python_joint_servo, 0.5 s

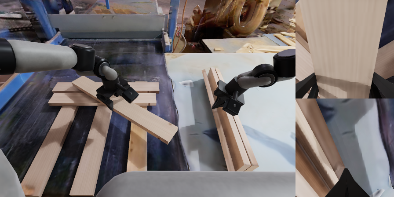R joints -64 64 -72 -93 -27 -44 -41, 447 -203 73, 5 35 -94, 40 85 34, 0. L joints -75 55 -83 -98 -6 -2 -63, 466 184 69, -1 -5 -100, -81 59 -2, 66. Torso joints 709. Base. Camera 64 60 505, 70 0 -71, 0 -100 0
right.servo_j([-1.123, 1.120, -1.263, -1.624, -0.467, -0.773, -0.708])
right.gripper.move(0.000)
left.servo_j([-1.309, 0.955, -1.453, -1.713, -0.113, -0.030, -1.100])
left.gripper.move(0.066)
torso.move(0.709)
base.move(0.000, 0.000, 0.000)

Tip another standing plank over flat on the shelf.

right.servo_j([-1.201, 1.106, -1.266, -1.658, -0.328, -0.758, -0.839])
left.servo_j([-1.302, 1.019, -1.482, -1.750, -0.008, 0.237, -1.032])
left.gripper.move(0.025)
base.move(0.000, 0.000, 0.003)
